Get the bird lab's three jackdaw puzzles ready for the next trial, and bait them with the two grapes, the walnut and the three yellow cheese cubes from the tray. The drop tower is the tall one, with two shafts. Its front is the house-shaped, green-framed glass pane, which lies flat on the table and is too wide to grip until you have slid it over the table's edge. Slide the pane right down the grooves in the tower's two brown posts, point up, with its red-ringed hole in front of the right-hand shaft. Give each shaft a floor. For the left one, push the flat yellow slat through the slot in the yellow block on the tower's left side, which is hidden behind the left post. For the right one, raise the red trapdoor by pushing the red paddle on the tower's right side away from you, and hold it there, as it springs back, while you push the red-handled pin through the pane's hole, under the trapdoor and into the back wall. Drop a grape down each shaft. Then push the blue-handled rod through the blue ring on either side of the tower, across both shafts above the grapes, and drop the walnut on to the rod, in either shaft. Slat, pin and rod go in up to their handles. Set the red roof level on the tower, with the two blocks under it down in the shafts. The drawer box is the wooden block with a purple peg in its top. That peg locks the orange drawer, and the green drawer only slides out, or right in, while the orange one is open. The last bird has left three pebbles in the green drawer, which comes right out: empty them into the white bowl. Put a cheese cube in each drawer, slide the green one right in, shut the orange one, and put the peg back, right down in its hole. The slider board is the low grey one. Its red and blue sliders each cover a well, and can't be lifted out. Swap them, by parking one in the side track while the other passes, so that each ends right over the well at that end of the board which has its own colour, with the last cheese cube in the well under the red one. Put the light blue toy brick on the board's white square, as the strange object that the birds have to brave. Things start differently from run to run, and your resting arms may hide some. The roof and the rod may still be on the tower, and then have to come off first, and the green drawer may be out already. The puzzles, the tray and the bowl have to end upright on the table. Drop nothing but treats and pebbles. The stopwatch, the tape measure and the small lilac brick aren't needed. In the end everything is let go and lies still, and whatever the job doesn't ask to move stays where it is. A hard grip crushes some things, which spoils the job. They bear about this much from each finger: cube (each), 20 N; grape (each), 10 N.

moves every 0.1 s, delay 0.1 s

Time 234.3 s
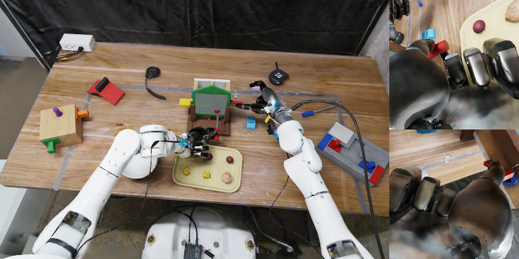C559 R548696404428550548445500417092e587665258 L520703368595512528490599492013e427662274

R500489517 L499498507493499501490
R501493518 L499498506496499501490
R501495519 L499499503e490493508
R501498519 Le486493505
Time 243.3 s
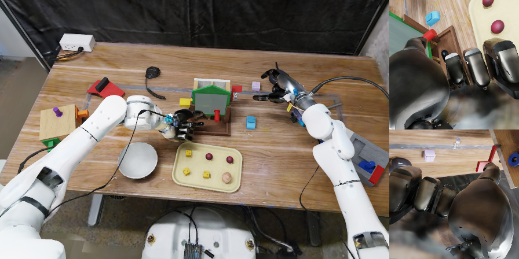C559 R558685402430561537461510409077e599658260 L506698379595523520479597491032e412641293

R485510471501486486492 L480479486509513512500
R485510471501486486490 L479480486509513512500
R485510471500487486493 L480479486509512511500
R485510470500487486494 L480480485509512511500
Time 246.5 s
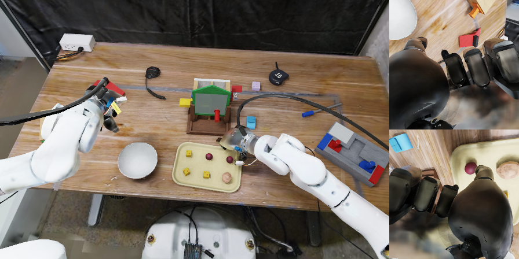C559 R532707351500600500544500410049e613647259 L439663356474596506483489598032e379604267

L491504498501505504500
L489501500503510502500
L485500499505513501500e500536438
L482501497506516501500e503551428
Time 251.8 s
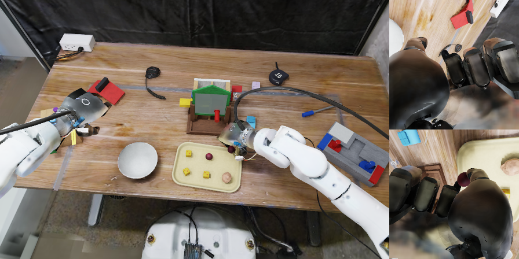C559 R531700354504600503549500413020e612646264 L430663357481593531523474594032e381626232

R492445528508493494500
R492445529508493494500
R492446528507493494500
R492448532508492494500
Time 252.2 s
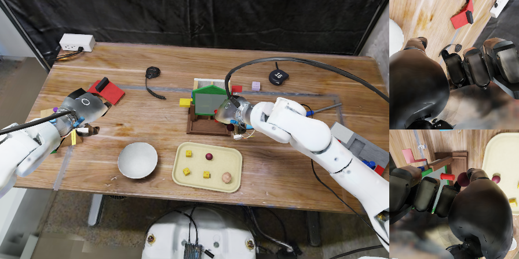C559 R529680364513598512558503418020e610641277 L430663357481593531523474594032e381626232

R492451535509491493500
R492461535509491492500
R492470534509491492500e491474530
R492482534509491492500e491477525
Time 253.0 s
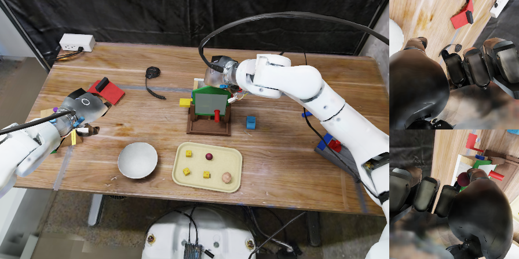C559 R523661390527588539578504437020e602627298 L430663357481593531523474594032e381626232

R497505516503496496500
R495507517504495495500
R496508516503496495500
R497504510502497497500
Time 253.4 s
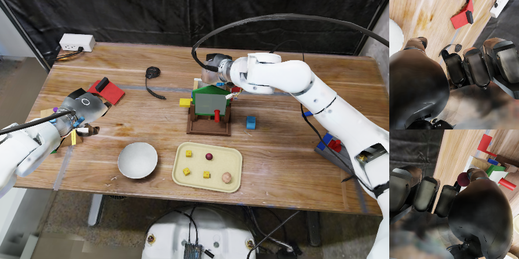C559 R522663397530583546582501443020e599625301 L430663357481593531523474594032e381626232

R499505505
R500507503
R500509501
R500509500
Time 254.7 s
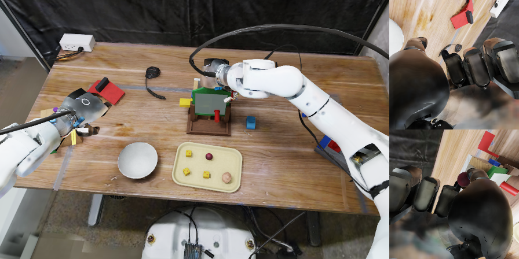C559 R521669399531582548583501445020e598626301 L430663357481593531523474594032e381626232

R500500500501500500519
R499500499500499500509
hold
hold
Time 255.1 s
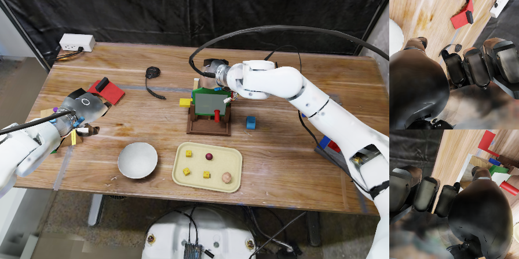C559 R521670399531582548584501445035e598627301 L430663357481593531523474594032e381626232

hold
hold
R502485500 L512506499499502501500
R502470499500501500500 L525512499497504501500
R501473502 L522509498498504500500
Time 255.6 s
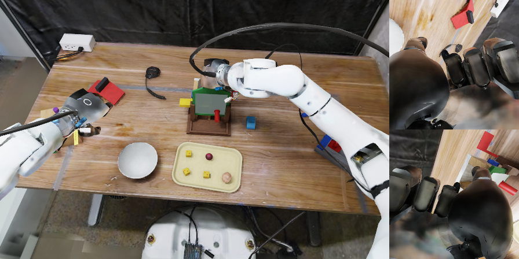C559 R522667399531583547584500445036e598626301 L432664357481593530524475594032e381625233

R511484495502504503500 L522509498498503500500
R522494483500507504500 L528512498497504500500
R529499478500509505500 L535515497497506500506
R528500478500509505500 L535515497497506500506
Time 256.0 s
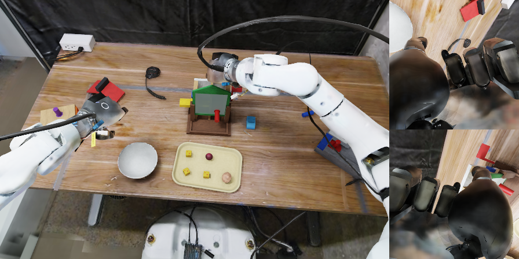C559 R528661395532583546579504439036e603625298 L442669356482594528528478593033e380623239

R528503477500509505500 L535515497497507501505
R527502478500509506500 L535515497498507502500e502504523
R528503477500509506500 L534515497498508502500e505514522
R529502477500509505500 L537514497498508500500
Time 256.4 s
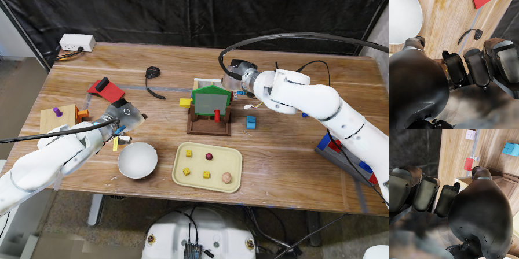C559 R540661386531585542568511428036e614628285 L456676354482595526538483591038e380622250

R529503477500509505500 L535513499499509501500
R528502478500509505500 L535514498499509502500e512525521
R528503477500509505500 L535514498499510503505e515531520
R528502477500509505500 L537514498499510502505
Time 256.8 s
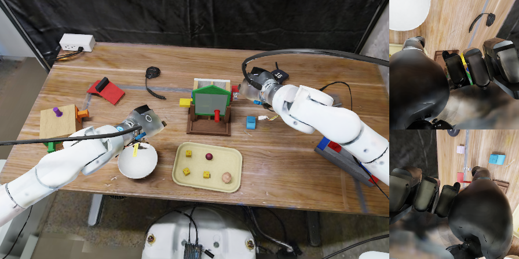C559 R550661378530587539558515420036e621627273 L467681353482595527548485586039e383628257

R529503477500509505500 L534513499500510503500
R529503477500509505500 L534514498500510504500
R529503477500509504500 L535515498500511505500
R529503477500509504500e513483465 L536514498500512505500
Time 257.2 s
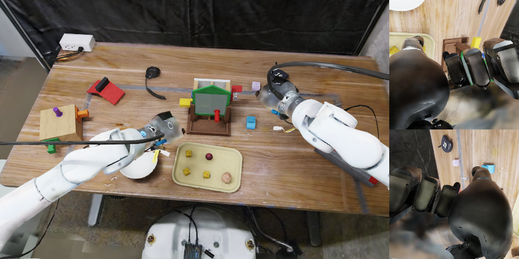C559 R562662369528589536546520413036e628620260 L480687352480593530560487579042e390638264

R529503477500509504500e510481464 L535514498501512505500
R529504476499510505500 L534514499502511506500
R529503476499509505500 L534515497502512507500
R529503476500509504500e496534454 L535514497503512507500
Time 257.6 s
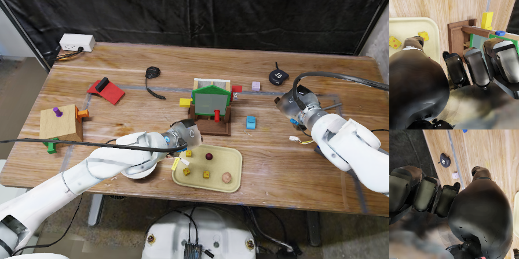C559 R573662361527591532532523408036e632614245 L493693351478591536573491568042e398645272

R531504476500510505500e491546451 L534514497503512508500
R529503477499510507500 L534515496503513508500
R518501486500506504500 L522509498502508504500e518509510
R516500488500505503500 L518508498502506504500e516508507
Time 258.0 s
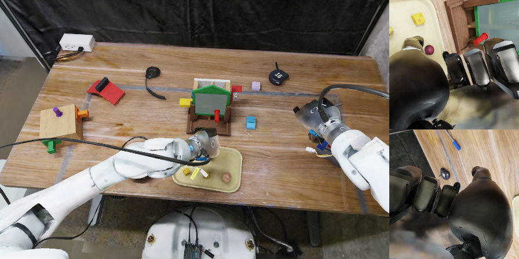C559 R583663352524592529519525405036e628626229 L505698350475586544583496555042e408649279

R516500487500505503500 L519509499502507505500
R518501487500506503500 L521510497501508505500
R512501491500504502500 L513505499501505503500
R505500495 L506507501501503501500
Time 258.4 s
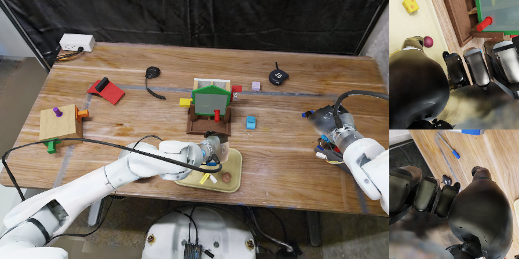C559 R589663347523593528512526404036e626629222 L512702350474583549588500548042e413652282

L503509502
L502511501500501501500
L502509500
L503508500500501501500
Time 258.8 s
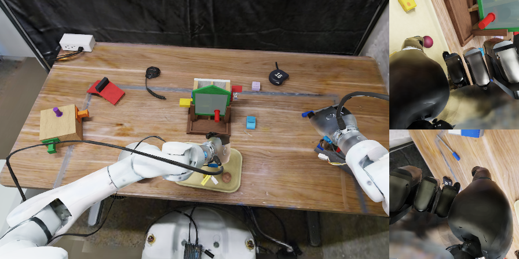C559 R590663347523593528511526404036e626629220 L513705351474582550589500546042e414652282

L502508500
L503508500
L503506500500501500500
L502503499
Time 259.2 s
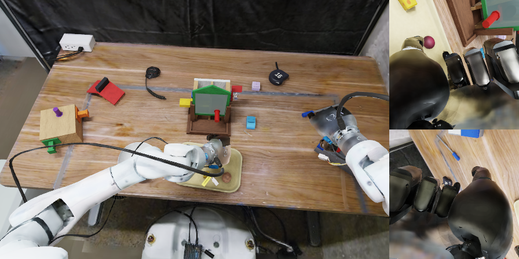C559 R590663346523593528511526404036e625629220 L513708351474582551589501545042e415653282

L502501499
hold
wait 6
L499508502
L498515504
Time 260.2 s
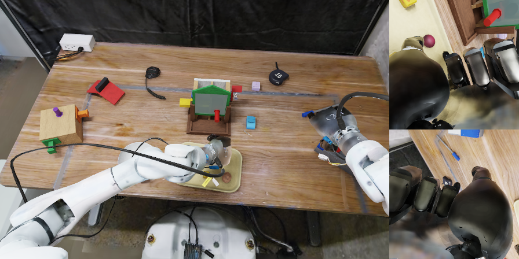C559 R590663346523593528511526404036e625629220 L514708351474582551589500545042e415653282

L497516503
L498514502
L499511502
L499509501
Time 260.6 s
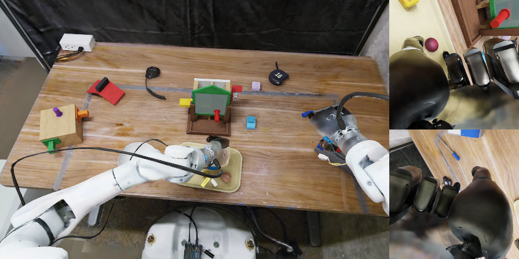C559 R590663346523593528511526404036e625629220 L513714353474582551590500545042e416653282

L499508501
L499508501
L499508501
L499508501
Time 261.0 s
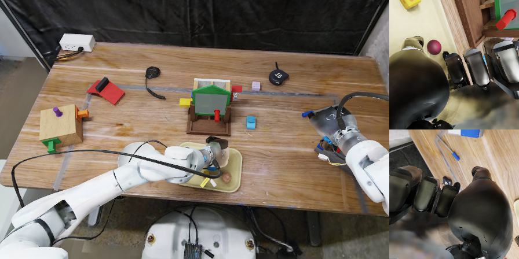C559 R590663346523593528511526404036e625629220 L513717354474582551590500545042e416654281

L499505501
L499502500500500500495
L500500500500500500495
L500500500500500500491
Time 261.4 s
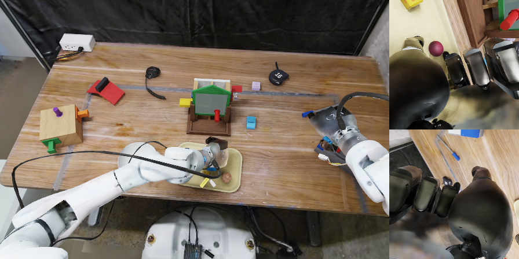C559 R590663346523593528511526404036e625629220 L513718354474582551590500544041e416654281

L500500500500500500491
L500500500500500500491
L500500500500500500491
L500500500500500500495
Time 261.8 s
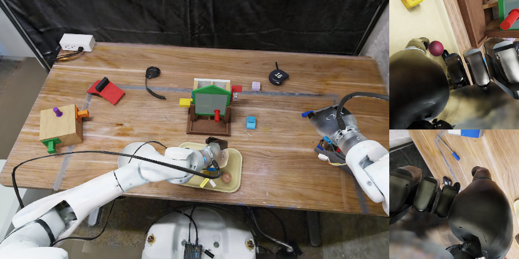C559 R590663346523593528511526404036e625629220 L513718354474582551590500544025e416654281

hold
hold
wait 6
L500485500
L499470500
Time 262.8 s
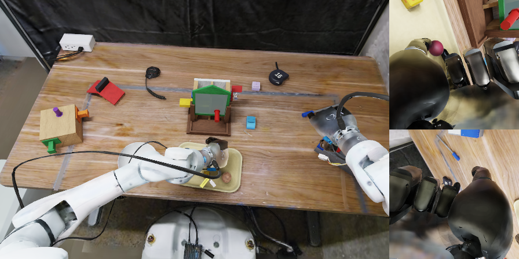C559 R590663346523593528511526404036e625629220 L513718353474582550590501545021e416653282

L499455509
L498449516
L497444524
L497442529
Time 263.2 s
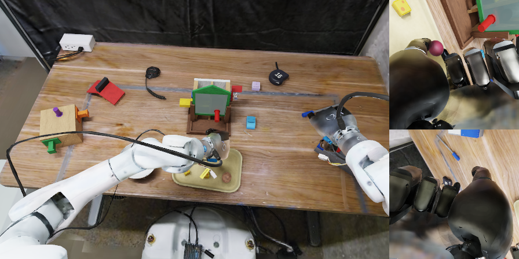C559 R590663346523593528511526404036e625629220 L512703355474583549590502544021e416650287

L497440532
L496440532e509482526
L494442533e510480527
L495443534
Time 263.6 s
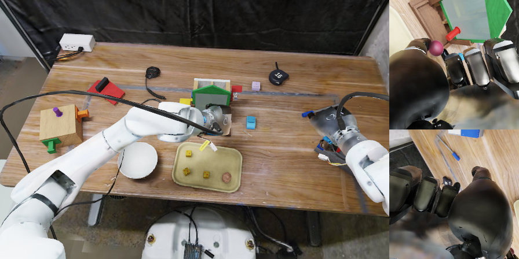C559 R590663346523593528511526404036e625629220 L512682365474583550590501544021e418642297

L493448538
L493453541
L493467540
L493479538
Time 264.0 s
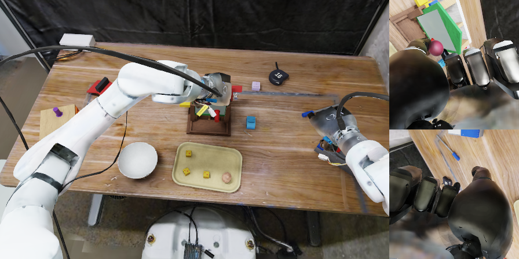C559 R590663346523593528511526404036e625629220 L510664379474582551590501544021e422632307

L494493536
L494501535
L496503521
L497504517
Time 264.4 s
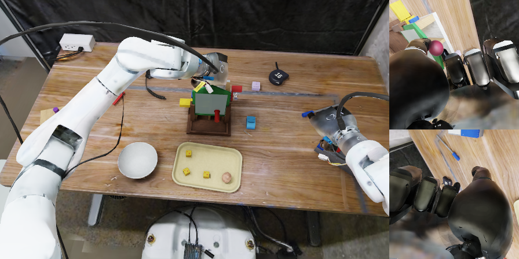C559 R590663346523593528511526404036e625629220 L509661392474582551589500545021e425626312

L499506518
L497508518
L498505512
L499507505
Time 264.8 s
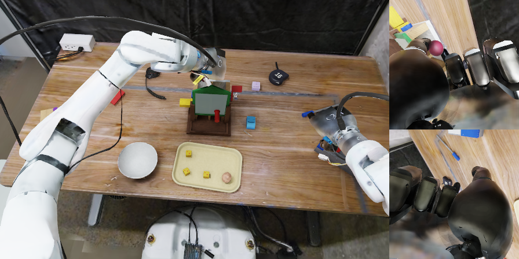C559 R590663346523593528511526404036e625629220 L508664399474582551589500545021e427624314

L500508502
L500510500
L500510500
L500509500
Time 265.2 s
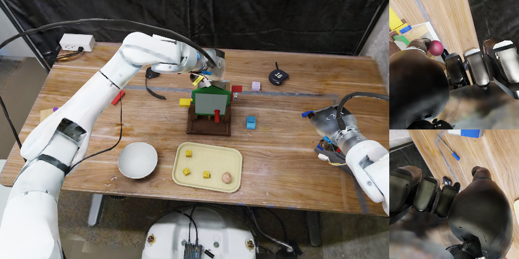C559 R590663346523593528511526404036e625629220 L508666400474582552590500544021e428624314

L500509500
L500509500
L500507500
L499504500
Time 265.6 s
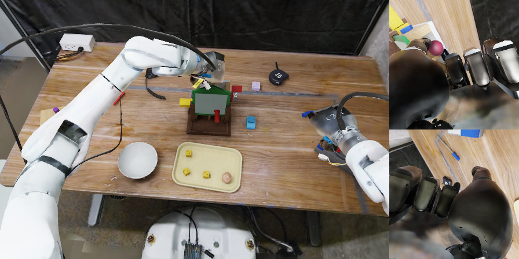C559 R590663346523593528511526404036e625629220 L508669401474582551590500544021e428625313

hold
hold
hold
L500501500500500500518
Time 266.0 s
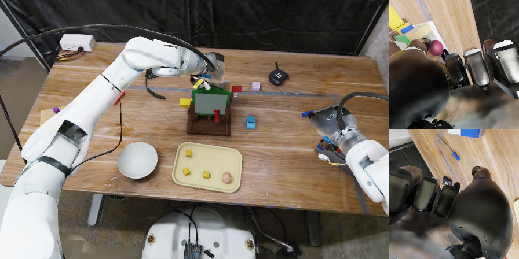C559 R590663346523593528511526404036e625629220 L508670401474582551590500544021e428625313

L500501500500500500518
L500500500500500500508
hold
hold
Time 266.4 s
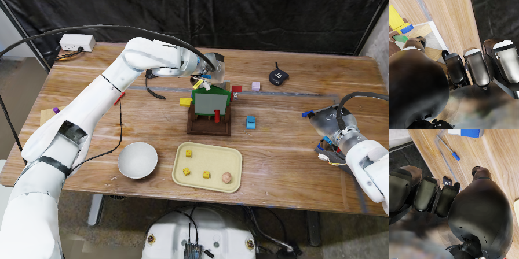C559 R590663346523593528511526404036e626629220 L508670401474582551590500544035e428625313

hold
R503508511499499498500 L499486499
R507516522498498496500 L498472499
R510520528498497495500 L487471495501496498500
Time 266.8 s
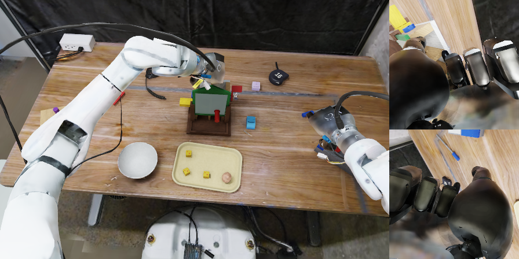C559 R591665349524593527512525404036e626628223 L508668400474583550590501544035e427625313

R510520529498497495500 L477480489502492496500
R510520528497497495500 L471495484501491495500
R510520528497498495500 L472501481500492495500
R510520529498498495500e498503529 L472501481500492495500
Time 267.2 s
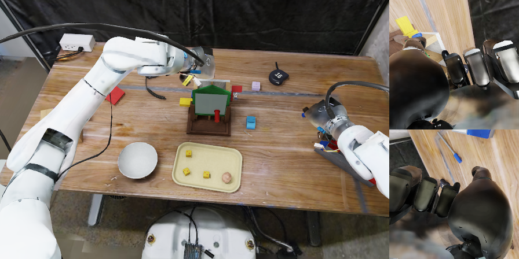C559 R595674361529592525518520404036e629624235 L497662395474584548584495555035e418628307

R510520528498497495500e495512526 L472500481500492495500
R508520529497497497500 L471501480500491495500
R509517530498497496500 L471501480501491496500e480517470
R509517530498498495500e490515527 L471501480501492496500e481515469
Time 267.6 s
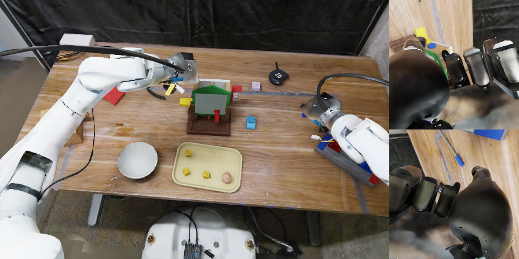C559 R599682370533592523523515404036e628626245 L487662389474585545577490563035e409633298

R508518529498498496500e488519526 L472501480500492495500
R507519530498497497500 L470501481500491495500
R509518530498497496500 L470501481500491495500
R509518529498498495500 L470501480500491495500
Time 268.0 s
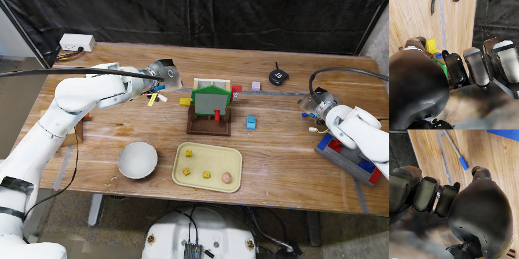C559 R602690381538590521528510405036e625631255 L475662382474587542568485572035e401637286

R508517529498498496500 L471501480500491496500
R508518529497497496500 L471501480500492496500
R510518530497497496500 L471501480500492495500
R509518529498498496500 L470501481500491495500
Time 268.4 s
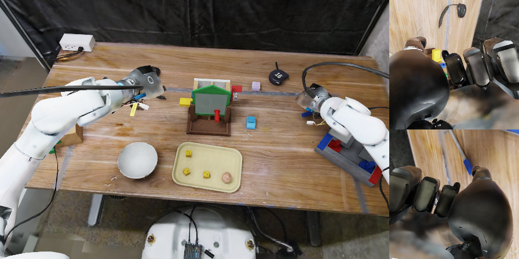C559 R606698391543588519533505406036e620635266 L463662375475589538557482580035e393638273

R509518528498498496500 L470502480500491496500
R508524520498498497500 L471502480500491496500
R509528514 L471501480500491495500
R506519505 L471501480500491495500
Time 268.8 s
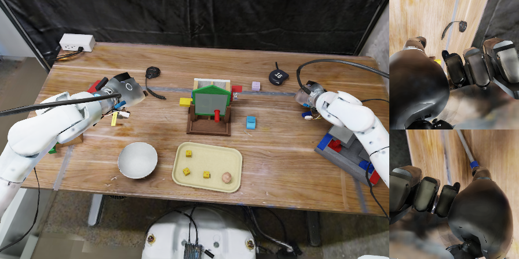C559 R610706401546587519536501407036e615636275 L451663369476591535545478587035e389638259

R503507501 L470501480500491495500
R501499502 L473500481500492495500
R501499502 L477500484500493496500
L482500487500495497500
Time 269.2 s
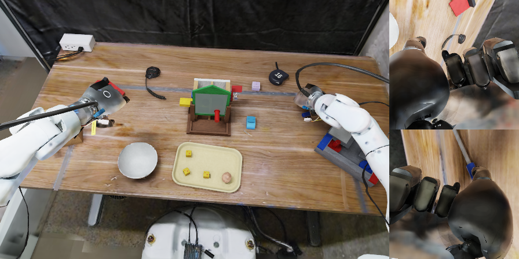C559 R611710401546587518536500407036e613637277 L440663362479592532533476591035e389641246

L490500492500497499500
L492499494501498499500
L492499494501498498500
L491499494500497499500
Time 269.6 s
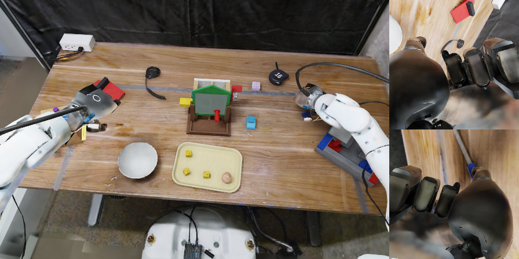C559 R611710401547587518536500407036e613637277 L435663359480593531528475593035e390643240

L493499495500498499500
L494498495500498499500
L494499495
L494499495500498499500
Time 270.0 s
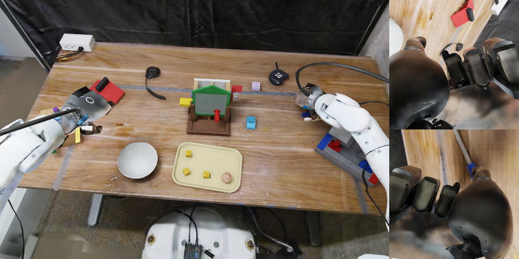C559 R611710401547587518536500407036e613637277 L432663358480593530525475594035e391644237

L495499496
L498499498
hold
hold
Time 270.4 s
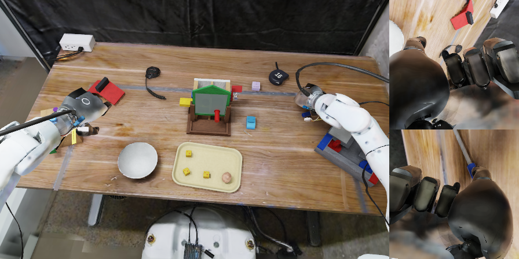C559 R611710401547587518536500407036e613637277 L430663357480593530523475594035e391644235

hold
R502508501
R504515502
R504516500
R503514500
R503511501500501500500
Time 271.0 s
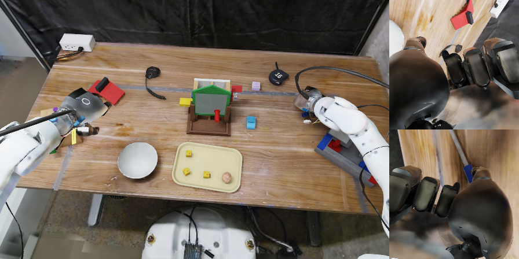C559 R612714402547587518536500407036e612638278 L430663357480593530523475594035e391644235

R503509501
R502508500
R502507501
R501505500
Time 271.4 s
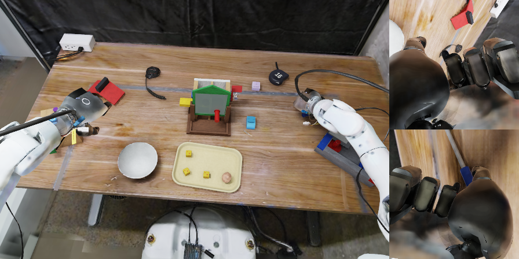C559 R613718402547587518535500406036e611639279 L430663357480593530523475594035e391644235

R501505500
R502506501
R501505500
R501502500500501500463
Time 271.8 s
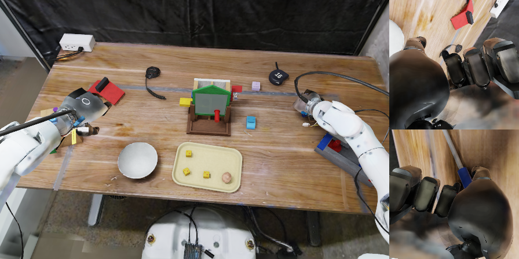C559 R614720403547587518535501406036e610639279 L430663357480593530523475594035e391644235

R500501499500501500463
R500501499500500500490
R500501498500500500490
R500501498500500500490
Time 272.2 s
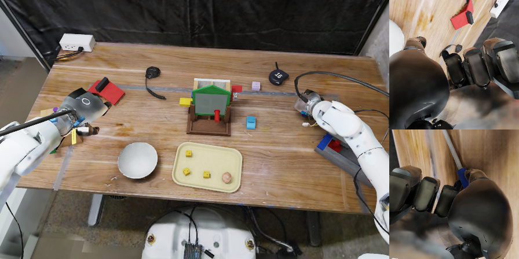C559 R614720403547587518534501406014e610639279 L430663357480593530523475594035e391644235

hold
hold
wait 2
R500486500
R500472500
